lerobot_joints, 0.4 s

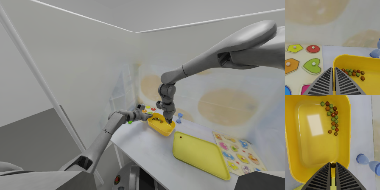R joints 49 -21 -138 -97 137 -57 -33, 357 -201 86, 17 -26 -95, 68 -66 31, 10. L joints 57 13 20 -102 -14 50 -25, 479 -62 53, 57 -66 -49, -68 -71 17, 4. Base. Camera -126 24 592, 89 0 -46, 0 -100 0
{"right_j1.pos": 49.4, "right_j2.pos": -21.3, "right_j3.pos": -137.7, "right_j4.pos": -96.9, "right_j5.pos": 137.3, "right_j6.pos": -57.2, "right_j7.pos": -33.2, "right_grip.pos": 9, "left_j1.pos": 57.3, "left_j2.pos": 12.9, "left_j3.pos": 19.7, "left_j4.pos": -102.3, "left_j5.pos": -13.9, "left_j6.pos": 50.4, "left_j7.pos": -25.1, "left_grip.pos": 3, "forward.pos": 0.0, "left.pos": 0.0, "turn_left.pos": 0.0}

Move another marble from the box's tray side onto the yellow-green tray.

{"right_j1.pos": 55.7, "right_j2.pos": -25.3, "right_j3.pos": -139.2, "right_j4.pos": -103.6, "right_j5.pos": 142.6, "right_j6.pos": -59.3, "right_j7.pos": -35.7, "right_grip.pos": 5, "left_j1.pos": 57.3, "left_j2.pos": 12.9, "left_j3.pos": 19.8, "left_j4.pos": -102.3, "left_j5.pos": -13.9, "left_j6.pos": 50.4, "left_j7.pos": -25.1, "left_grip.pos": 0, "forward.pos": -0.2, "left.pos": -0.1, "turn_left.pos": 0.0}
